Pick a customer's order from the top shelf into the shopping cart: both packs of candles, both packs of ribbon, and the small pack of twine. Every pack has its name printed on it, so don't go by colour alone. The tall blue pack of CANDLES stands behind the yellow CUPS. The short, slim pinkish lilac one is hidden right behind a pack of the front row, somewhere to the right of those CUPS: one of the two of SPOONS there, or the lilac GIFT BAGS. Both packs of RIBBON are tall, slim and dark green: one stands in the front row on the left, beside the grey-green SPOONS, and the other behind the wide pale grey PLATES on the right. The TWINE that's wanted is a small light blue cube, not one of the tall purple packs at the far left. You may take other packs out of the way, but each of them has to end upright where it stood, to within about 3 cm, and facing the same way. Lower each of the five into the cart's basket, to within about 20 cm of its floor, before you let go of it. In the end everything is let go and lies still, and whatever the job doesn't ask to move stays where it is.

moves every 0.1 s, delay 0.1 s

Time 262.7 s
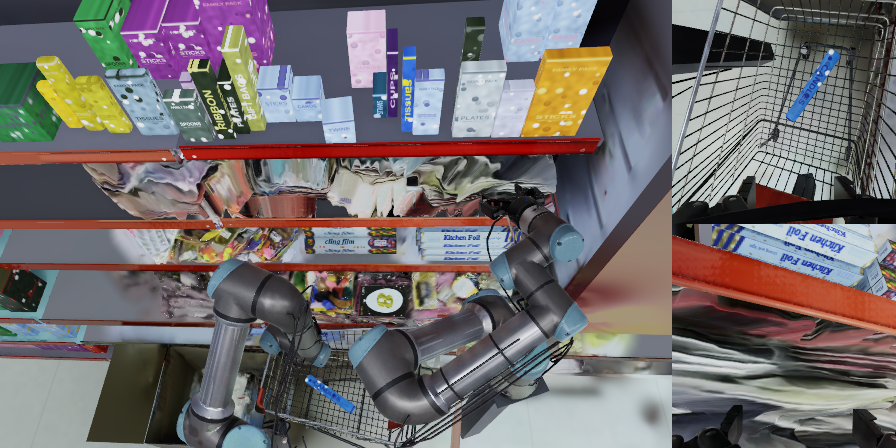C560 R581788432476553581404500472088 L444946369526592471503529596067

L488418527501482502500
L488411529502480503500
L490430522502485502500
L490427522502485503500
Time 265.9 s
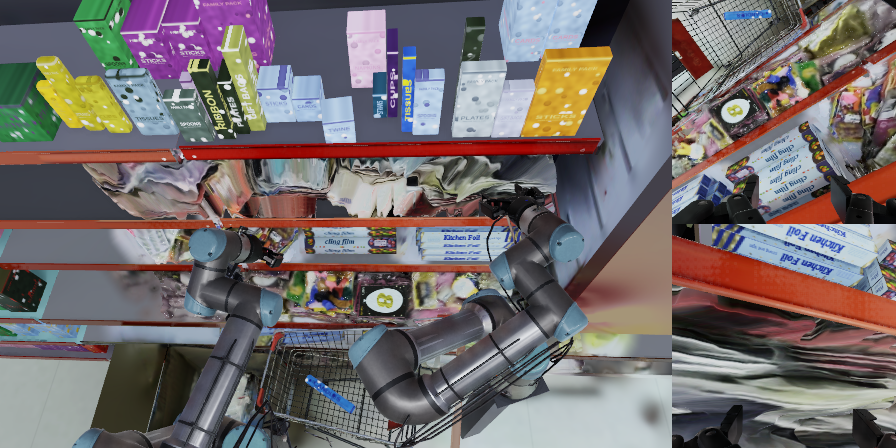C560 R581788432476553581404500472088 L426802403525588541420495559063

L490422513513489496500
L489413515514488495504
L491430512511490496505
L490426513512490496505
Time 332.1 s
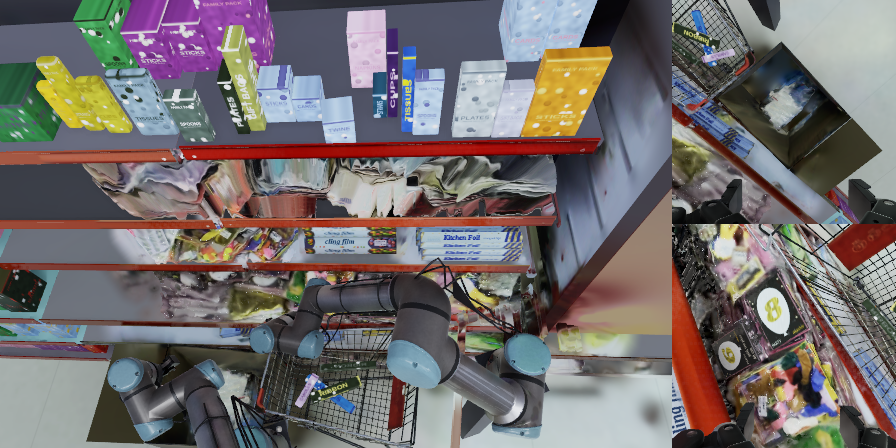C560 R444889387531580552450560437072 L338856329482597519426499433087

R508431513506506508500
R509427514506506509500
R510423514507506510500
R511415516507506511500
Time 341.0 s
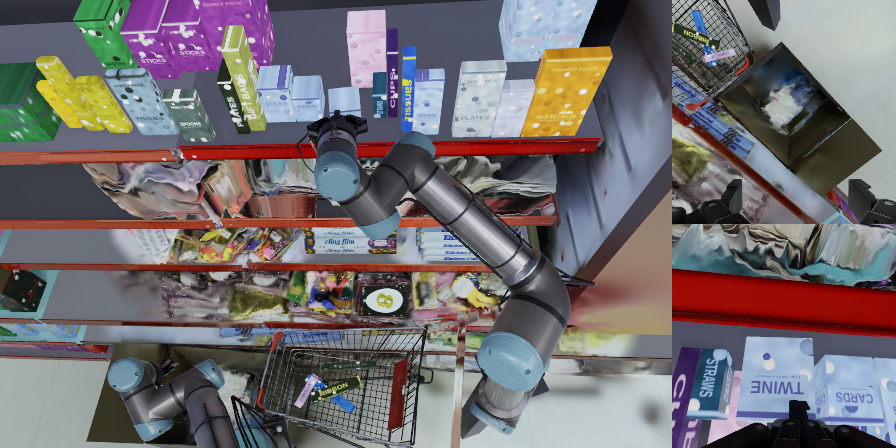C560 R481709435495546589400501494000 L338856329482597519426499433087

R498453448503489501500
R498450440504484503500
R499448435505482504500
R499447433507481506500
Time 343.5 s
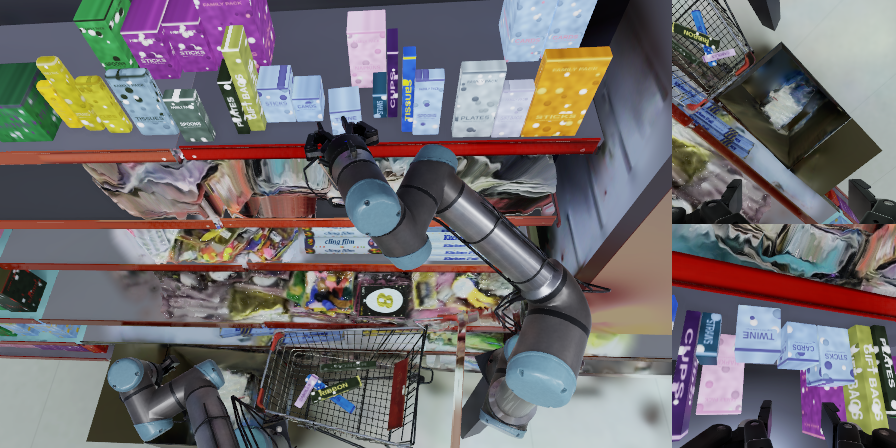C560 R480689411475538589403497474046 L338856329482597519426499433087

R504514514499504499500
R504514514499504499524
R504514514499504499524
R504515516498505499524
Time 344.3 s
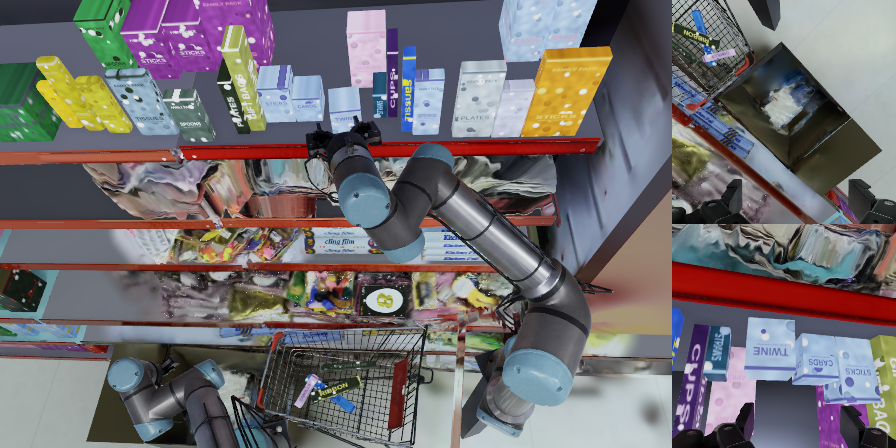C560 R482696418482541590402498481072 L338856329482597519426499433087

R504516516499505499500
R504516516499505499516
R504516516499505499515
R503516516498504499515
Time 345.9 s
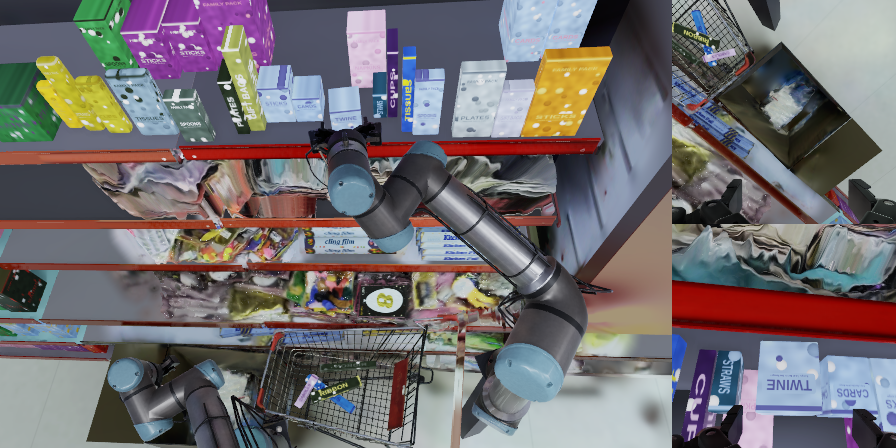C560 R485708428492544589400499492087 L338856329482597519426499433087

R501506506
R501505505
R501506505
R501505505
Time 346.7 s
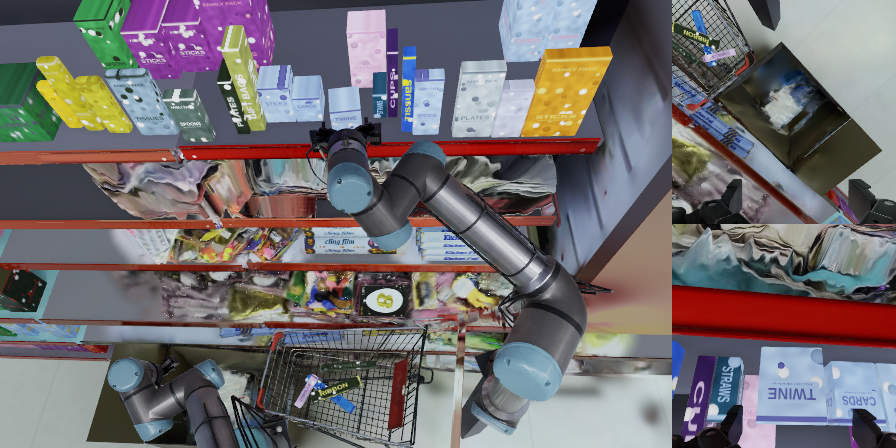C560 R485711430494545589400499493087 L338856329482597519426499433087

R501503504
R501503504500502500500
R502503504
R501503504
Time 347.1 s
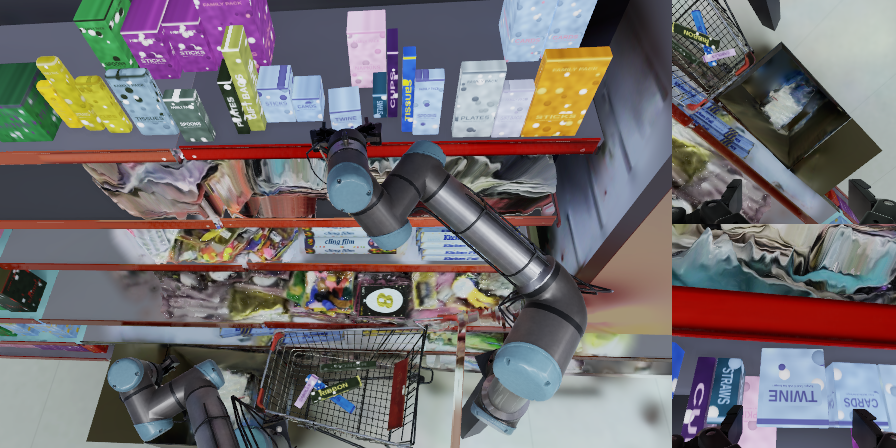C560 R485711431494545589400499494087 L338856329482597519426499433087

R501504504
R501503504
R501503503
R501502502
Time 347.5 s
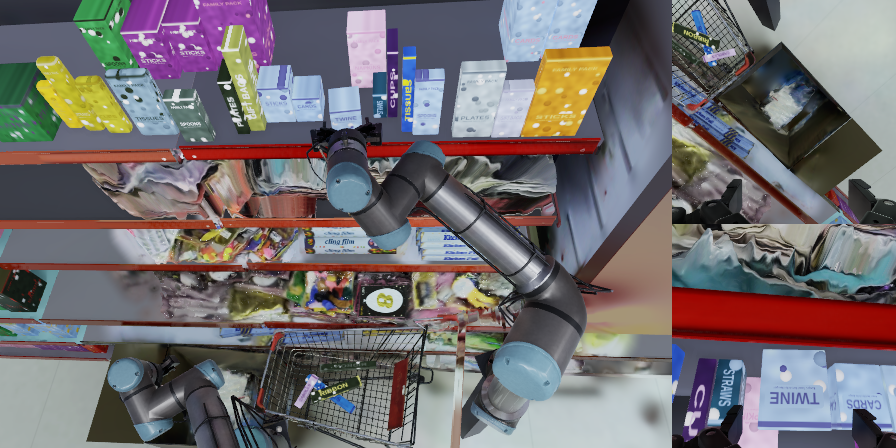C560 R486712432495545589400499495087 L338856329482597519426499433087

R500501502
hold
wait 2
R500501506
R500502511500501499500
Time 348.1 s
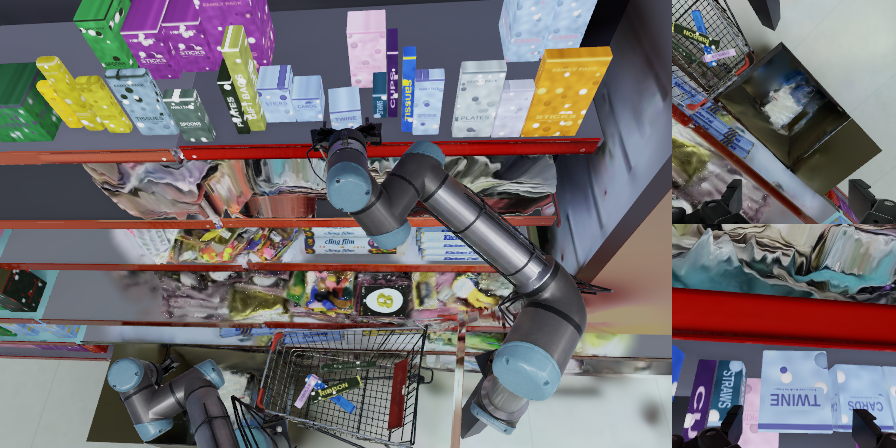C560 R486712432495545589400499495087 L338856329482597519426499433087

R499503516
R499504519
R498505521
R498506522
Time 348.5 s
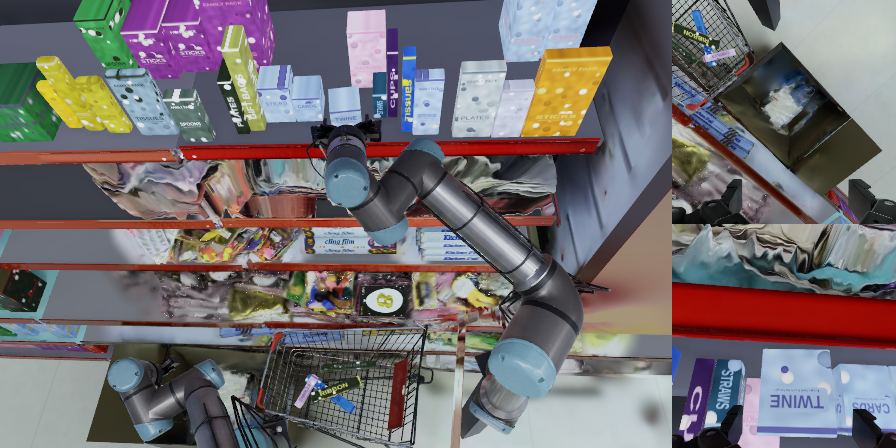C560 R486713435496545589400500496087 L338856329482597519426499433087

R498506522
R498507522
R498507522
R498507521
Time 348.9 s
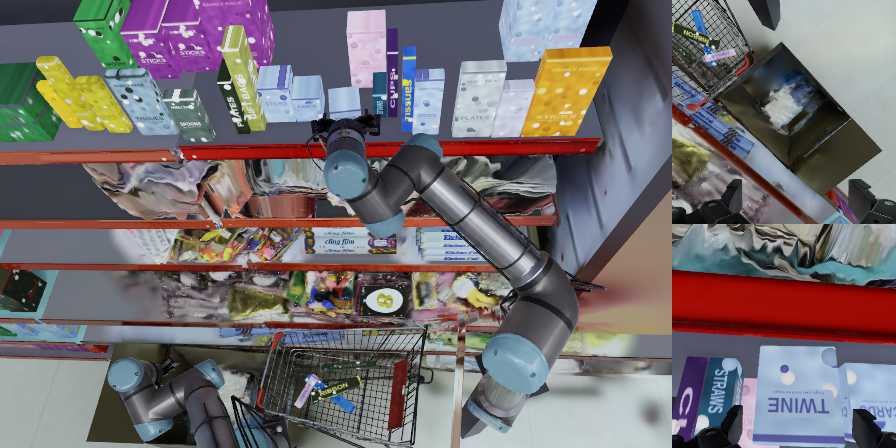C560 R485714441496545589400500496087 L338856329482597519426499433087

R499506516500499499460
R499504510500499499460
R499503506500500499460
R499502503
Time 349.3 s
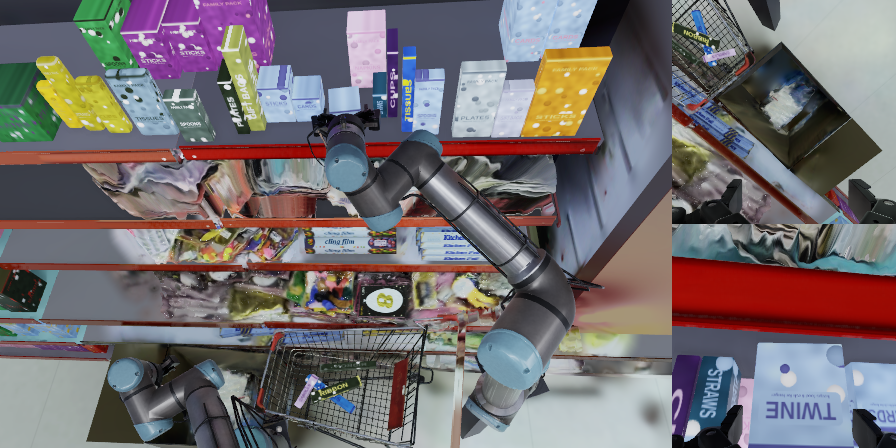C560 R485715445496545589400500496083 L338856329482597519426499433087

R499502501500500500460
R499501500500500500460
R500501500499500500460
R499501500499500500460
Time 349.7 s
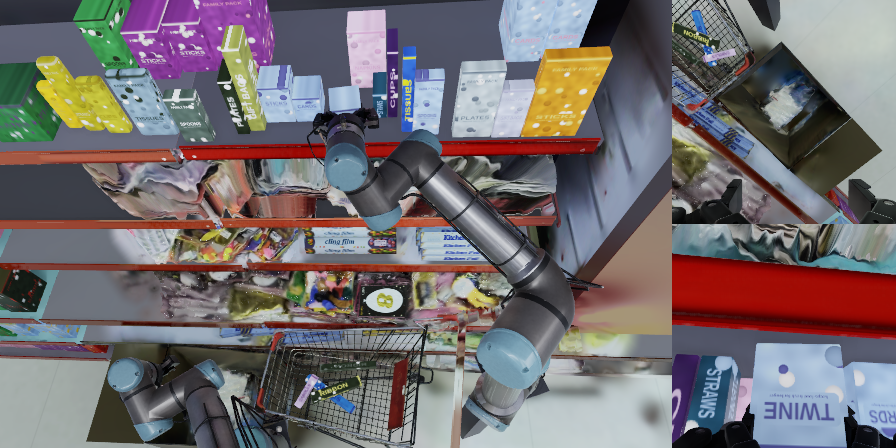C560 R485715445496545589400500496064 L338856329482597519426499433087

hold
hold
hold
hold
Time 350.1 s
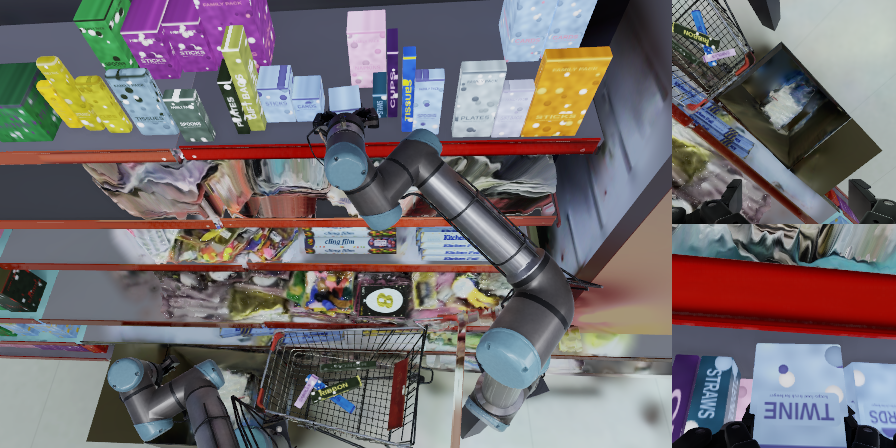C560 R485715445496545589400500496064 L338856329482597519426499433087

R500494500
R500487500
R501477490
R504468479500501499490
R505460463501497499490
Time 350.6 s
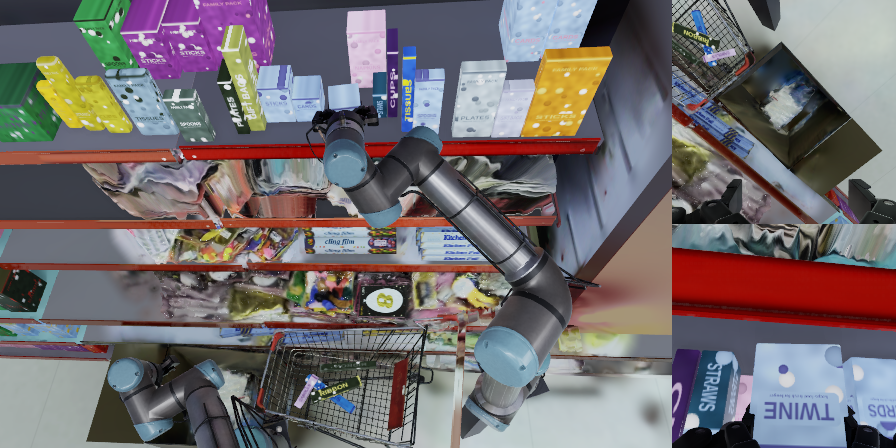C560 R485713445497546589400501496064 L338856329482597519426499433087

R505454450503493499490
R503450440504488501490
R502446434505484503490
R500445430506482505490
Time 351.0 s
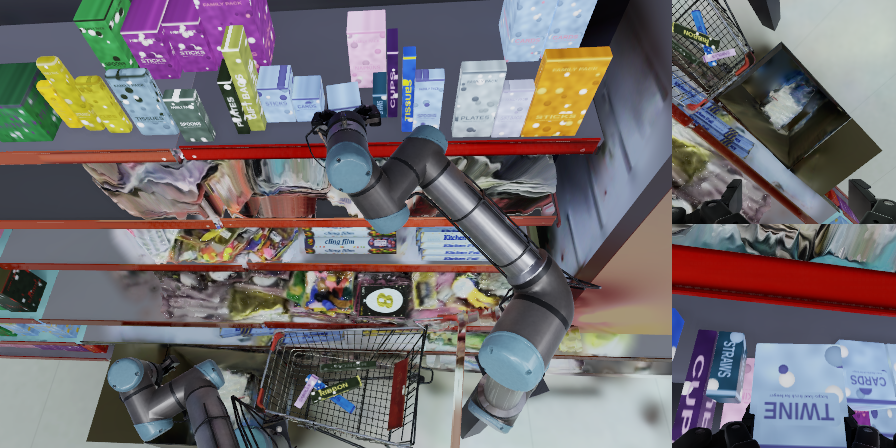C560 R486703435493545589400501491064 L338856329482597519426499433087

R499444428507481507490
R499456444505485506490
R498457445507486506490
R497457445509486507490
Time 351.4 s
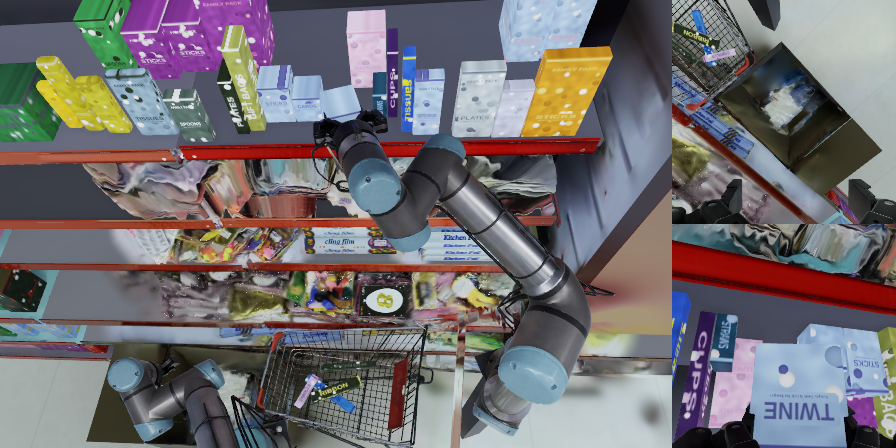C560 R485691420478540589403498477064 L338856329482597519426499433087

R498466457508489505490
R499475468506492504490
R500485481504495502490
R500492489502497501490
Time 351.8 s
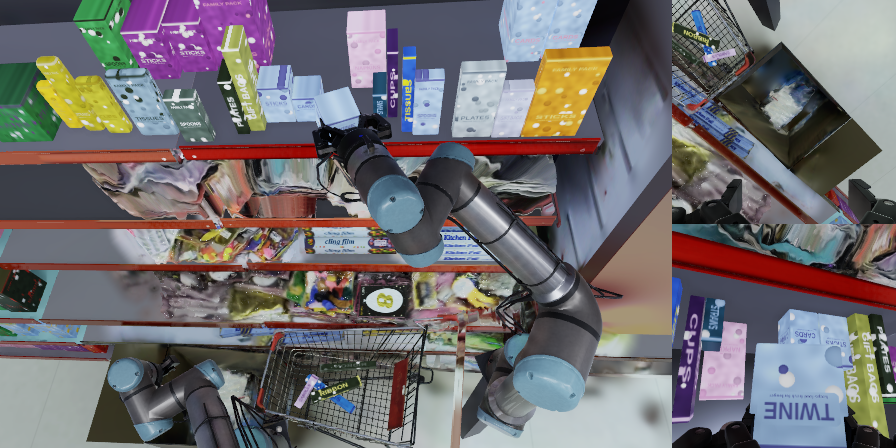C560 R484683409469533589405496468064 L338856329482597519426499433087

R500495494
R500497496
R500498498
R501499499
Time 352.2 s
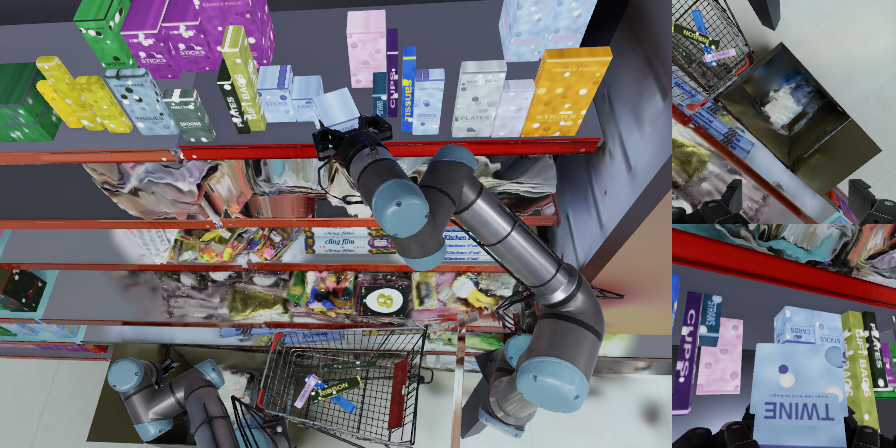C560 R484682408467532589406496466064 L338856329482597519426499433087

hold
hold
hold
hold
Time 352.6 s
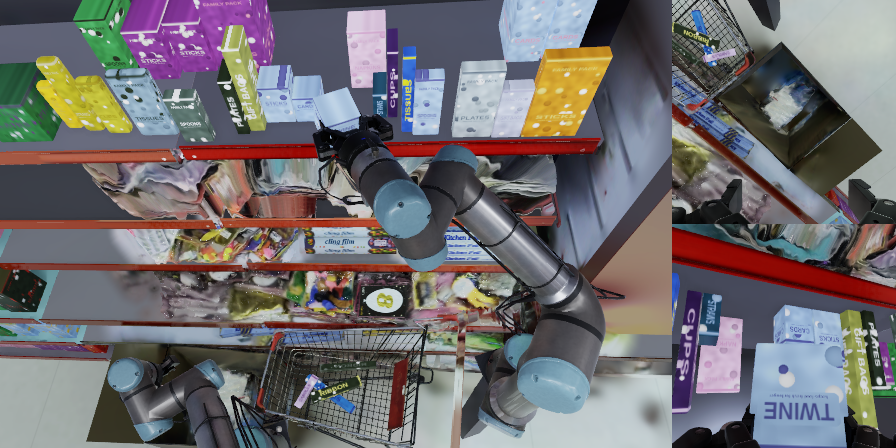C560 R484681407466532589406495466064 L338856329482597519426499433087

hold
R493510501499500499490
R474536499497497494490
R447575495493493487490
R419624486489487478490
R429611487490488481490
R447586488493491485490
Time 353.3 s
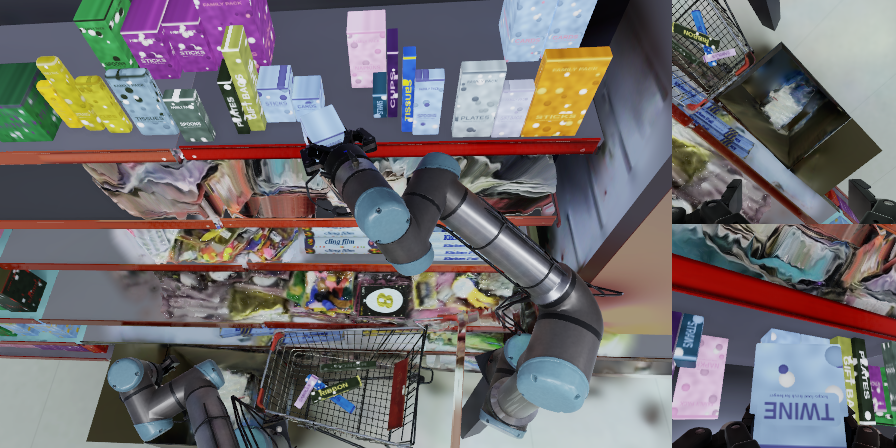C560 R474696407465539585408502462064 L338856329482597519426499433087

R440615478491488481490
R455590482493491485490
R442641466489486476490
R455615471491489481490
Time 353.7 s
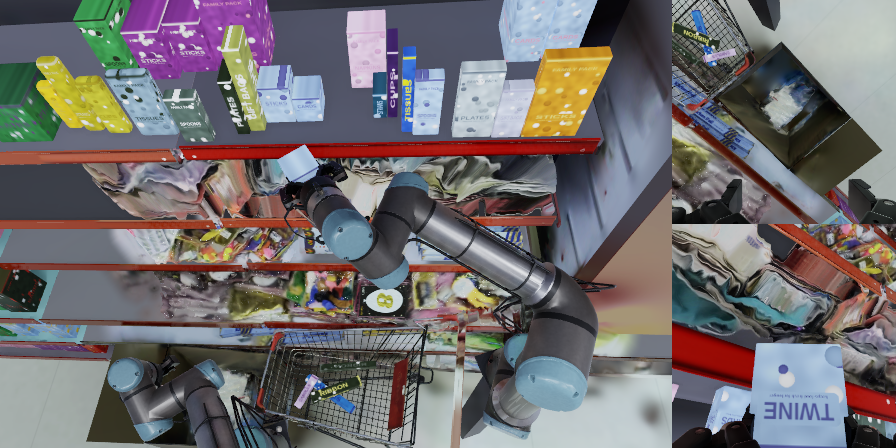C560 R460721403465550579413512453064 L338856329482597519426499433087

R452661453487485473490
R465627461490488479490
R476596469493491484490
R480628454490488479490
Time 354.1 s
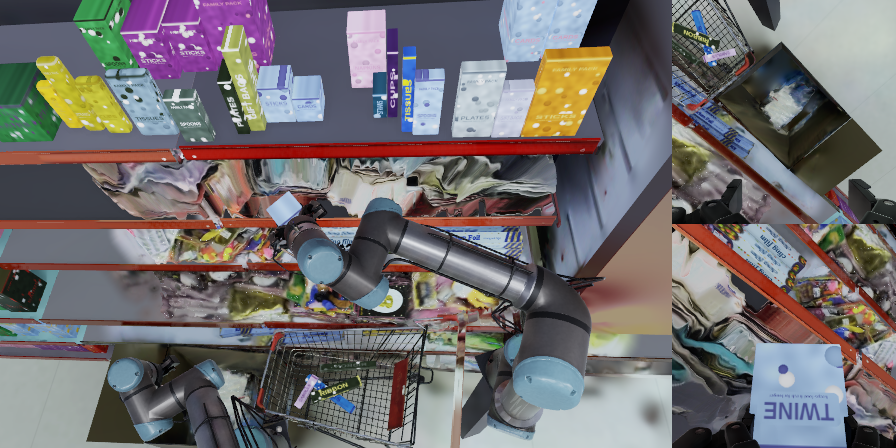C560 R449753395467564570421523443064 L338856329482597519426499433087

R487600463493491484490
R492644444489487476490
R497614455492490481490
R507640442490487476490
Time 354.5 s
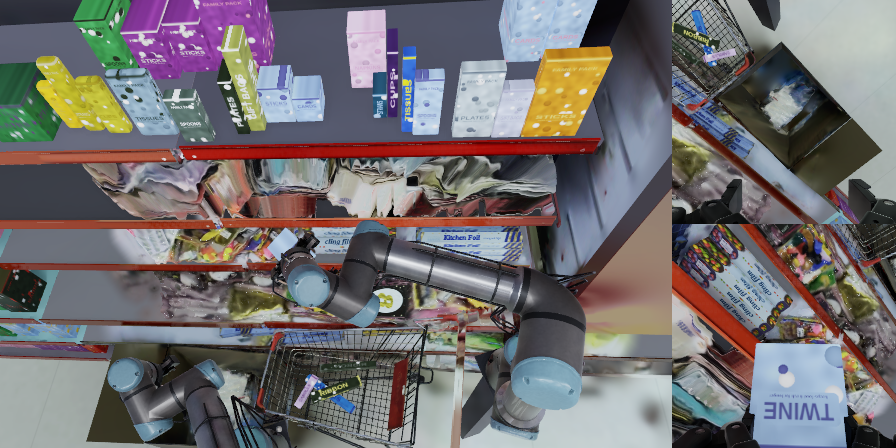C560 R445781385472573562431529434064 L338856329482597519426499433087

R509606455492490482490
R518619447491489479490
R524614448492490480490
R524599454493491482490
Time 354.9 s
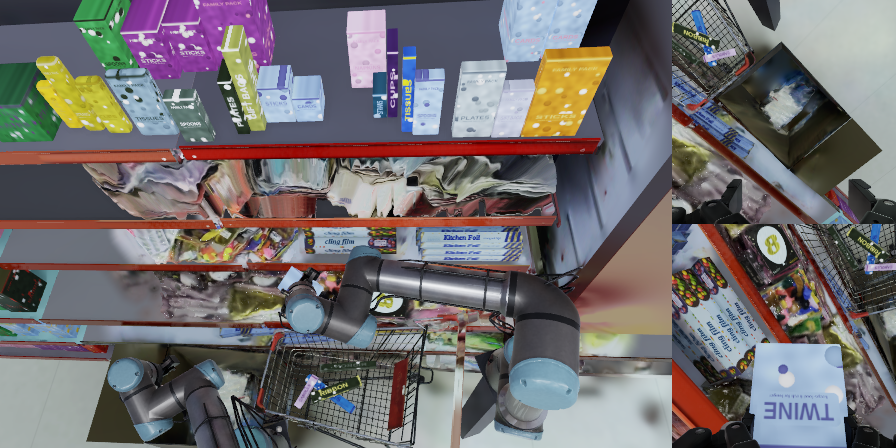C560 R447809374480582554442535426064 L338856329482597519426499433087

R519571466495494487490
R513544479497496492490
R507524488498498496490
R503512494
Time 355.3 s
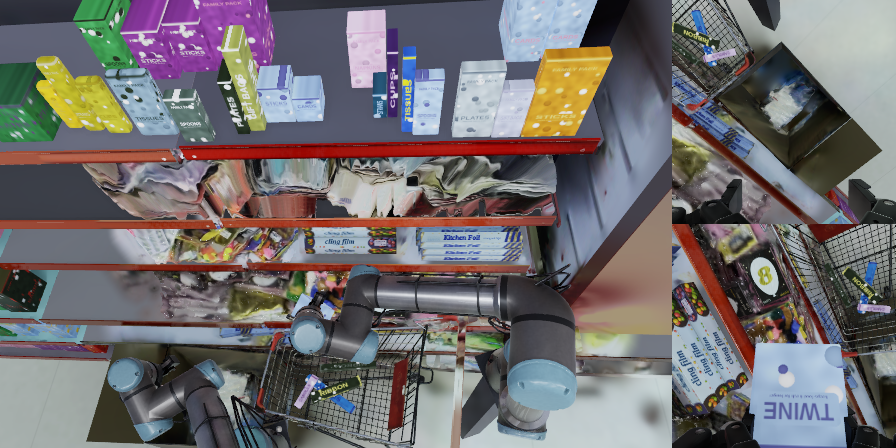C560 R451828365488586549451537421064 L338856329482597519426499433087

R501506496
R500503498
R500501498
hold
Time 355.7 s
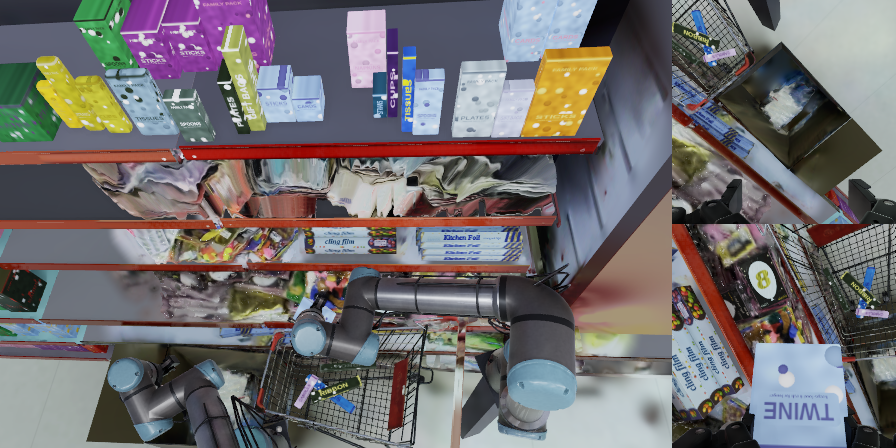C560 R452830364488587548452537421064 L338856329482597519426499433087

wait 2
R498502501
R492511502500499498490
R484525503499499497490
R474543505498499495490
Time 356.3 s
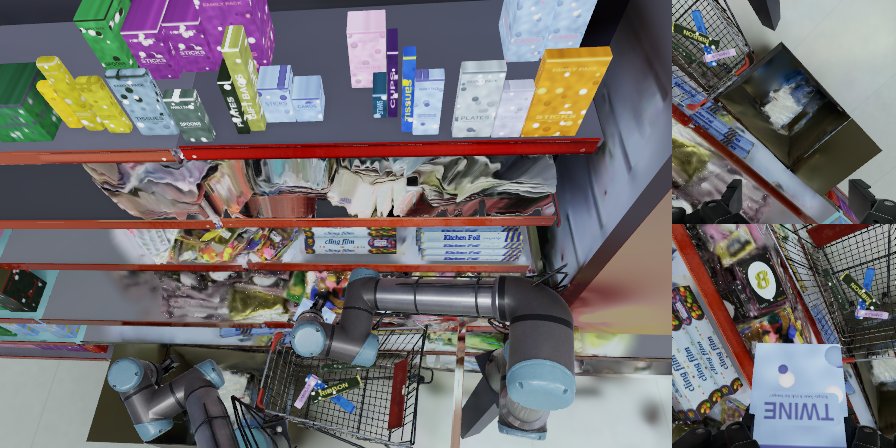C560 R452832363489587548452537420064 L338856329482597519426499433087

R464563506497499493490
R457585508496499492490
R453607509495499490490
R452628509494499488490
